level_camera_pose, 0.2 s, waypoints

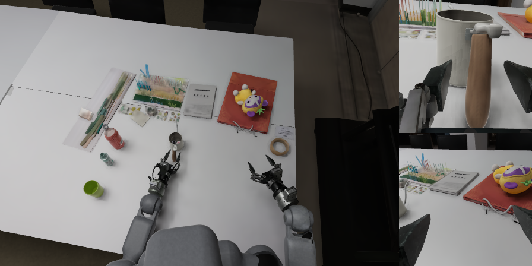R 243 1023 396, -36 26 89, 93 2 37, 88. L -153 1185 500, 30 14 94, 95 -8 -30, 55. Camera 1238, -2 89 46, 100 2 0
R561756349464526589593502537088 L462796375530514594595492470055

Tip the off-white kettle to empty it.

L462797376530514594595493470014
